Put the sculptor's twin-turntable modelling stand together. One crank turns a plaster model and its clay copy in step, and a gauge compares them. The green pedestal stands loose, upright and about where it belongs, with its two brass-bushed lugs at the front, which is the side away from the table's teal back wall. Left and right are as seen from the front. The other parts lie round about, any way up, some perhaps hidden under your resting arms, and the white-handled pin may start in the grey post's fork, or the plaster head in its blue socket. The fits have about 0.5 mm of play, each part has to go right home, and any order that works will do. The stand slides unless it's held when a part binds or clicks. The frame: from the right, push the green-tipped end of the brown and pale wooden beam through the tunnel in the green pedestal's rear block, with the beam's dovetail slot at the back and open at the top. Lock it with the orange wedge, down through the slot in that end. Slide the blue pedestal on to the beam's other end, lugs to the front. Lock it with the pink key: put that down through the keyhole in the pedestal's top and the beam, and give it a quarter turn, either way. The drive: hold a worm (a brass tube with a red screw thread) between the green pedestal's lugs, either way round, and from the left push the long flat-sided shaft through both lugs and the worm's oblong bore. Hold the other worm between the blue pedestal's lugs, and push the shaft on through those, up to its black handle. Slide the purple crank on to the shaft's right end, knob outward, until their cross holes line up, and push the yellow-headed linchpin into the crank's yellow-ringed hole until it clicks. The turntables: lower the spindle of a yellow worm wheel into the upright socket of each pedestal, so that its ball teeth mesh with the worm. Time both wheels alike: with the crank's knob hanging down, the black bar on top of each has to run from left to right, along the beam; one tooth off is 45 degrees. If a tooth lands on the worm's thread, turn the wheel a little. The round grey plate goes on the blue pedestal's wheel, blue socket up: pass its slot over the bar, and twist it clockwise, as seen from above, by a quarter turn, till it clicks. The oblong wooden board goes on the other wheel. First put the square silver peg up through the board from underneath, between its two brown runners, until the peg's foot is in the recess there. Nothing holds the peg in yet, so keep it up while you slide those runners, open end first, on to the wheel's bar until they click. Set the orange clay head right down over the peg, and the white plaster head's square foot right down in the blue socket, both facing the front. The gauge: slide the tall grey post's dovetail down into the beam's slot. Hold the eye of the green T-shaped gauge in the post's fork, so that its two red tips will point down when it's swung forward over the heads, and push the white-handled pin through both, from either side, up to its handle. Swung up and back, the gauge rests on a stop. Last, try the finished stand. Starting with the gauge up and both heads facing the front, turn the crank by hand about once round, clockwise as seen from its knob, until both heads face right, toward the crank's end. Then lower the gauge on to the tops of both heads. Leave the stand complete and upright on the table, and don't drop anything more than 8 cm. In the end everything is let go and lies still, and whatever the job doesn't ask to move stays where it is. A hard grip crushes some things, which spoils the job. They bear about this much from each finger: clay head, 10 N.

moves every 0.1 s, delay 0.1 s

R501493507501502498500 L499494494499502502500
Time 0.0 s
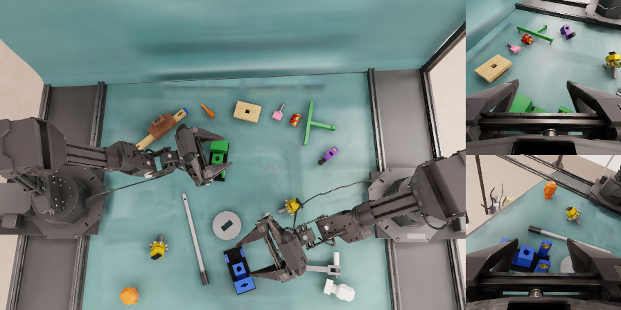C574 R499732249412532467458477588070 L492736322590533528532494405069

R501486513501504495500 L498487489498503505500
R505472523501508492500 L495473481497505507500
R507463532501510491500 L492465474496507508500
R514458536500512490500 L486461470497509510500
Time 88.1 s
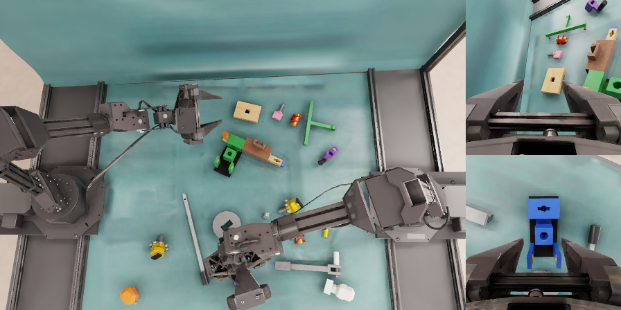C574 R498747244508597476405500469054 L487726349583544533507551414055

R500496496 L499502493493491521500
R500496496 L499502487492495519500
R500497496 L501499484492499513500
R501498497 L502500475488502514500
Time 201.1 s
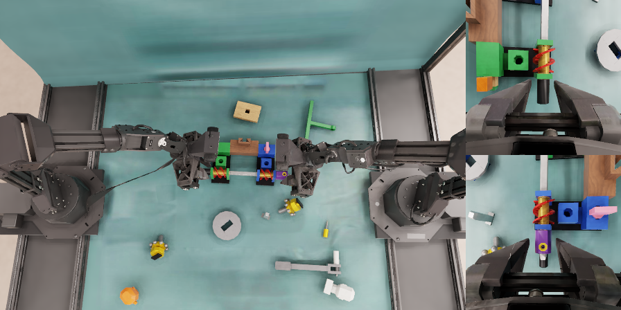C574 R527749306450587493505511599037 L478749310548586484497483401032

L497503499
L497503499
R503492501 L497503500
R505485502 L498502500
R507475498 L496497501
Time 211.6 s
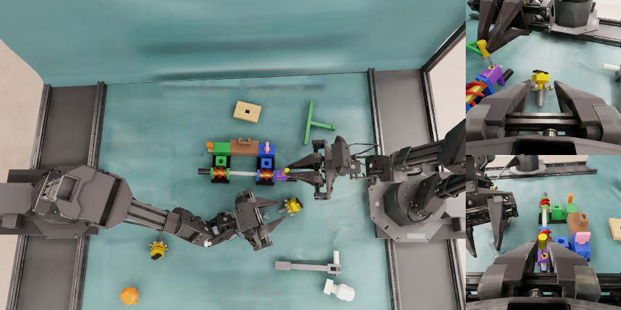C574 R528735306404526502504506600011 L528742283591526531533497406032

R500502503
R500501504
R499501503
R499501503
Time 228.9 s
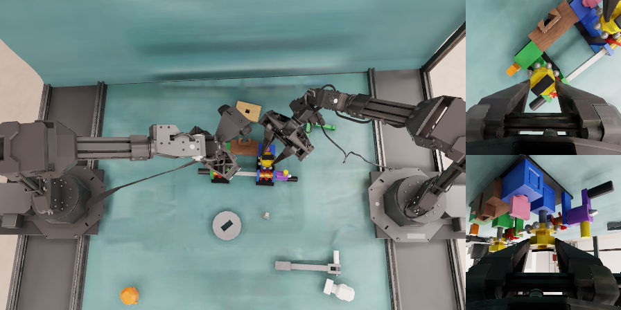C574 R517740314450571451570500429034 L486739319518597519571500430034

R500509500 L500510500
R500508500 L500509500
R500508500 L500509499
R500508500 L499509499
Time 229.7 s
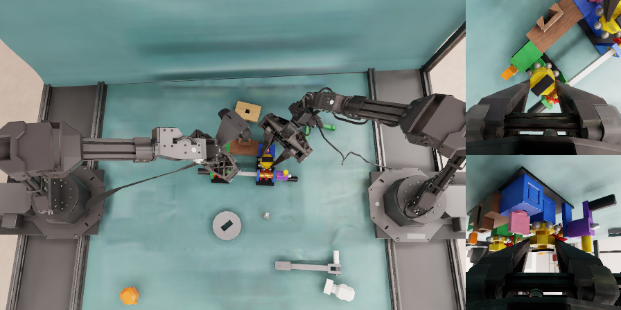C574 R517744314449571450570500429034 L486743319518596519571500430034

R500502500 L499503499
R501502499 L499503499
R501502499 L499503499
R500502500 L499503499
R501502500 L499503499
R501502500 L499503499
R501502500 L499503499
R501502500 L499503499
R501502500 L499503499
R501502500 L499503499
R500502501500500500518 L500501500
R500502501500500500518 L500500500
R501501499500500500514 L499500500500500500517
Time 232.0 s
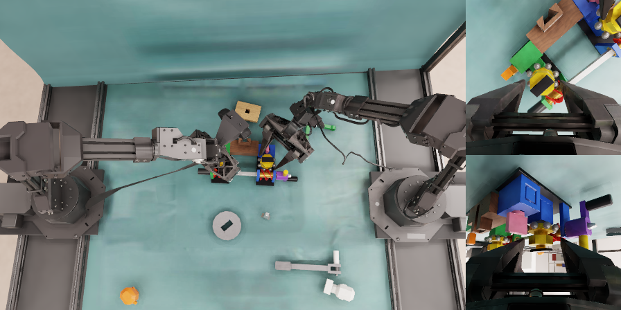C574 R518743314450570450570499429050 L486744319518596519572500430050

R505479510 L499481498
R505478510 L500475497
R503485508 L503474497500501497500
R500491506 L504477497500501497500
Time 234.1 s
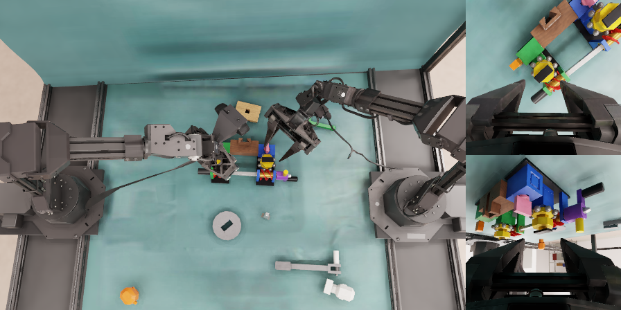C574 R521736318449571451570500429050 L484734318518596519572501430050

R507486479508493496520 L505492476495502503489
R512476466517489496511 L508503456493503505493
R519472455523485495500 L509517445491504507500
R523476460534478500500 L506532439491505510500
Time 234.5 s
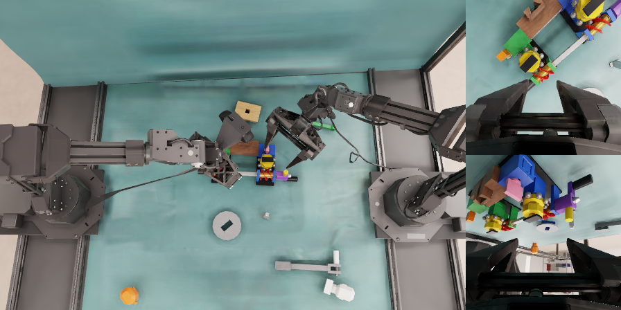C574 R523729311456579457575507434069 L487732308516598514570499429039

R526484468543471504500 L503538438491504511500
R520489480548467509500 L499537445492503510500
R514489488548464513500 L497534452494503509500
R506486490546462516500 L496527463495502507500
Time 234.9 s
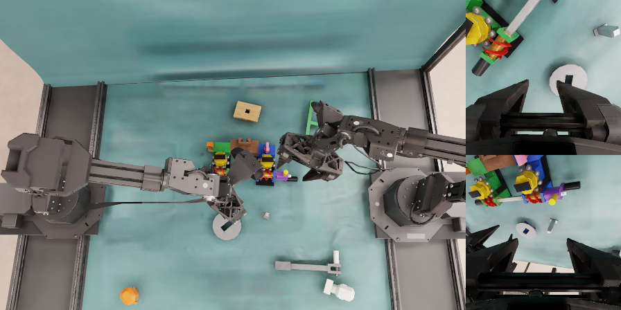C574 R530720301459590487589537474069 L488742288507600504566498425039

R501483490545460517500 L495523471496501507500
R494479485544459520500 L496516484498500505500
R490477482544458521500 L497511494499500504500
R485481475541458523500 L498507499
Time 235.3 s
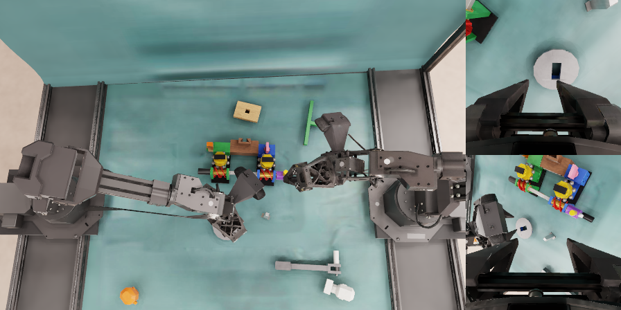C574 R530711297439578511575553540069 L487747279502600501565499424039

R483486470539458523500 L497507500
R481502471530463519500 L498507501
R481516474523468514500 L498507501
R485527478514474509500 L498505501
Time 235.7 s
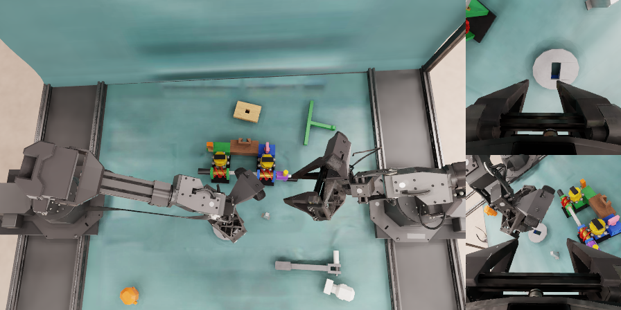C574 R524706288416553506532541586069 L487748278501600500565500424039

R490531481509479505500 L499503501
R495529485505483502500 L499502501
R499525486503486501500
R500519491503491499500
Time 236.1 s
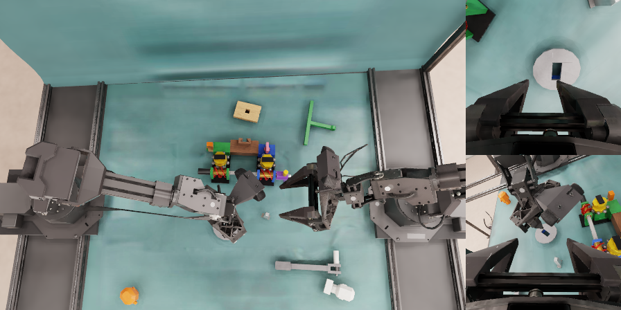C574 R521712282411545492508533594069 L486749278500600500565500424039

R501514494501495498500
R501512497501498497500
R501511497500498497500
R501511498
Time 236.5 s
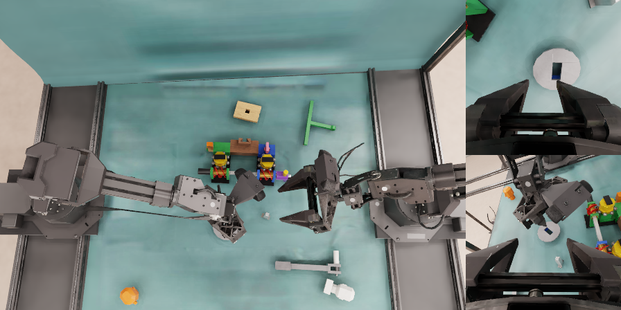C574 R521714280411545488503531595069 L486749278500600500565500424039

R501511498
R501508499
R501505499
hold
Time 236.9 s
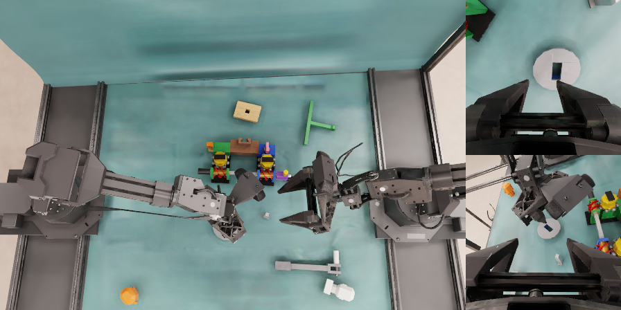C574 R521716280412546487502531595069 L486749278500600500565500424039

hold
hold
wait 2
L500509500
L500520500
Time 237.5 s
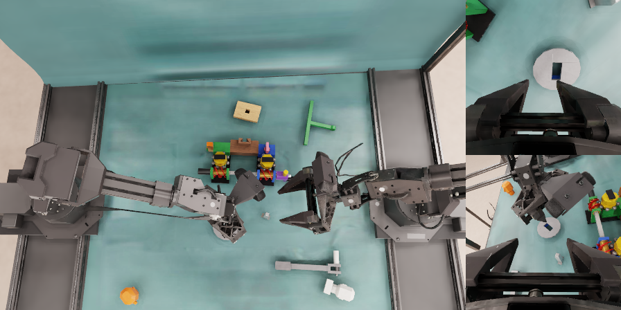C574 R521716280413547487502531595069 L486749278500600500565500424039

L499525501
L497525501
L497516501
L497509501
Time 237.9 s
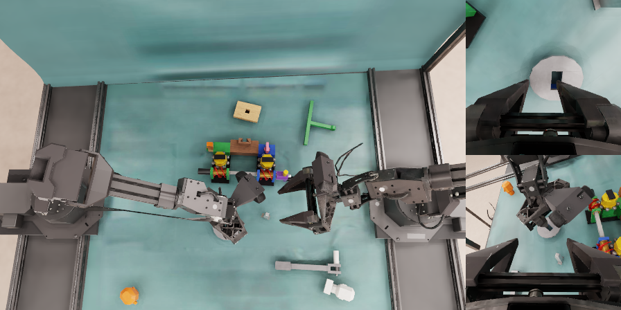C574 R521716280413547487502531595069 L487756278501600500565500424039

L497505501
L497503501
L497503501
L497502501500499500471
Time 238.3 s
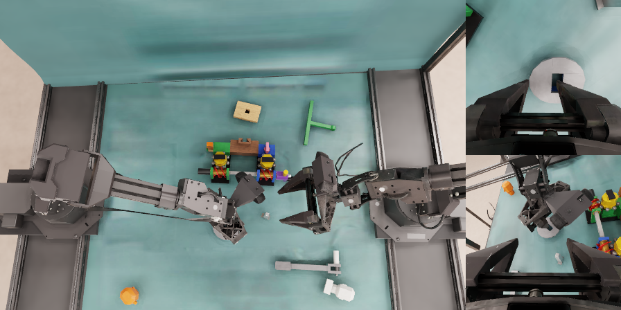C574 R521716280413547487502531595069 L487757278500600500565500424039

L499501501500499500471
L499500501500500500480
L499500501500500500480
L500500501500500500480
L500492501
L499483501
L499477501
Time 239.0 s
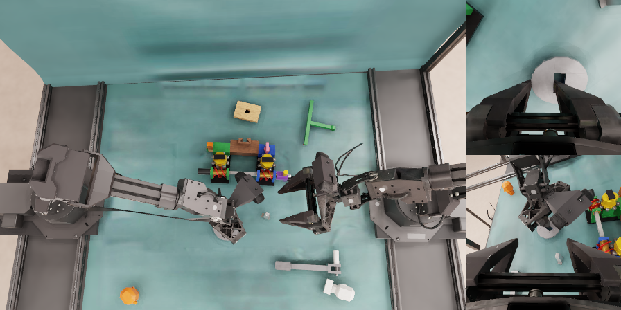C574 R521716280413547487502531595069 L486757278499600500565501424031

L503472500
L505477500
L507483499500500497490
L507487499500500497490
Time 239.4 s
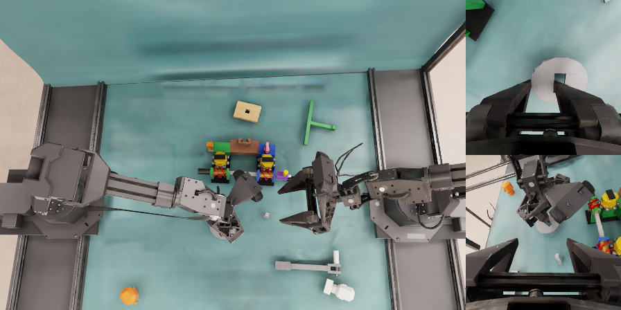C574 R521716280413547487502531595069 L484753279497600501565503424031

L507488499500500496490
L507488498500500496490
L507488498500500496490
L506491499
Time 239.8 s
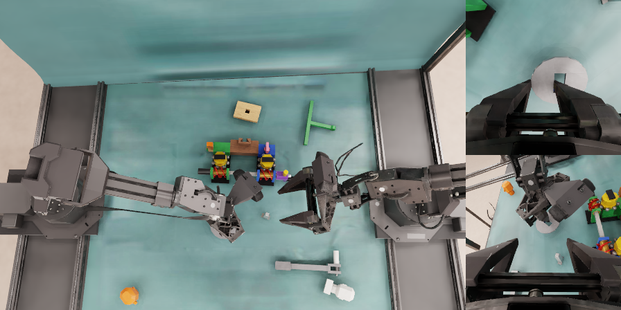C574 R521716280413547487502531595069 L485752279498600501565502424031

L504494499
L502496499
hold
hold
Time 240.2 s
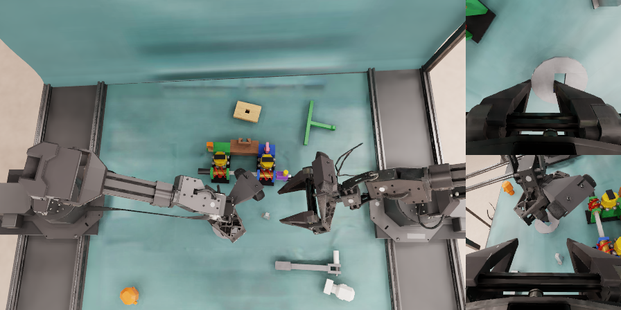C574 R521716280413547487502531595069 L486750279500600501565500424031

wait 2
L503499495497509494490
L507497490495518488490
L510493486496529478490
L511490485497535471490
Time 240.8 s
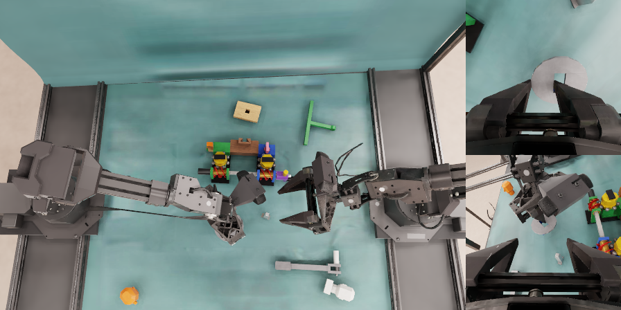C574 R521716280413547487502531595069 L489748276514599494548488413031

L510485488503536467490
L509481492507534464490
L509481499514530465490
L509483505518525465490
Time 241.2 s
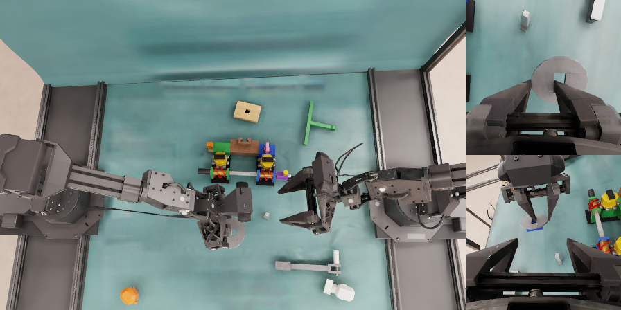C574 R521716280413547487502531595069 L495740273551585485497485401031

L509488510523520468490
L508491514525515469490
L507493514529513472490
L506494513531511473490
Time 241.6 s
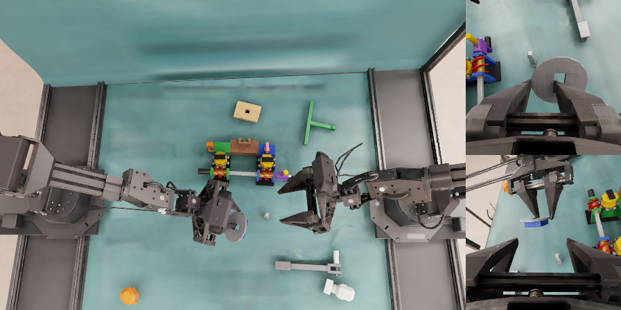C574 R521716280413547487502531595069 L499734277576565491475515404031

L504497512529506475490
L503500510529506477490
L500504505530506479490
L498505501530505480490
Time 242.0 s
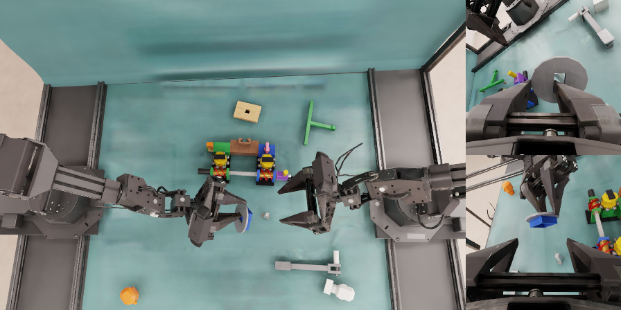C574 R521716280413547487502531595069 L503727282595533501480561423031

R491504498 L493503497530505480490
R481508495500499500500 L488501495530504480490
R469511493 L485501494526503482490
R463511491498500502500 L483501493523502484490
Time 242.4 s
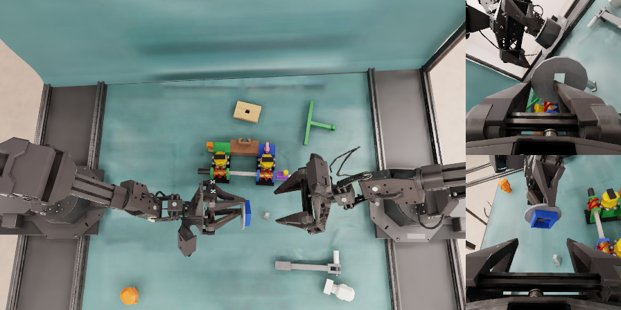C574 R517720280413548487502529596069 L501723281600507503496585448031

R466510493498501502500 L483503493518501488490
R472508496498501502500 L484506494514501491490
R483503497 L489510496508501497490
R490496497 L493513497503501501490
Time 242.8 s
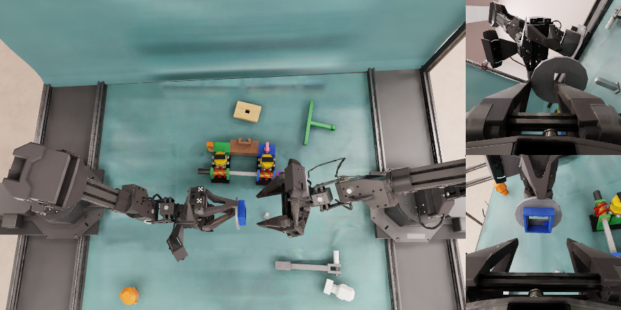C574 R507726279413549487503530595069 L498719280599487501513593467031

R495494497 L494515498502500503490
R496492497 L495516499501500504490
R496493497 L495516499501500504490
R496493497 L495516499501500504490
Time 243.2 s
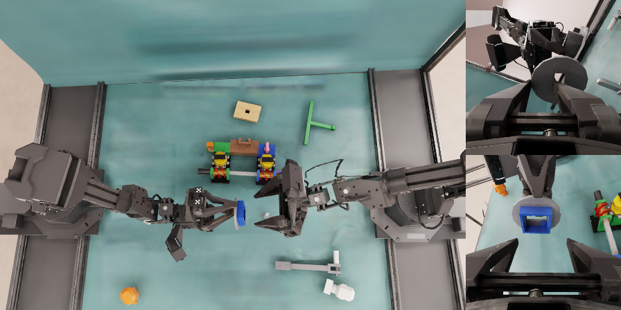C574 R507726279413548488503531595069 L497719279599487500513594467031

R497494497 L496511499
R498496498 L497507499
R499497499 L499504499
hold
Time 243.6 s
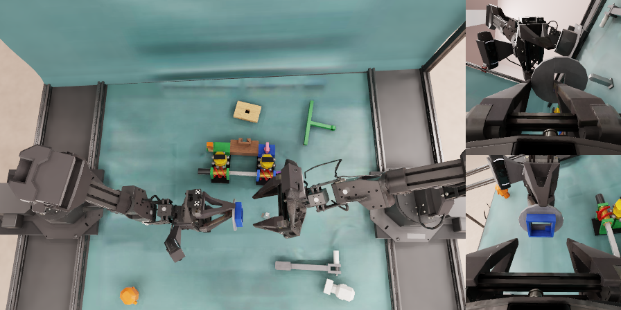C574 R506725278413547487502531595069 L496723279599490500510594468031

hold
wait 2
R494502499
R487506498500501501500
R489507497
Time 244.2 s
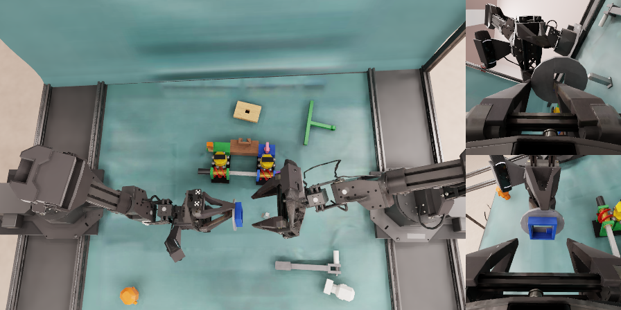C574 R504724278412546487502530595069 L496723279599490500510594468031

R490509497
R490509497
R490509498
R492508498
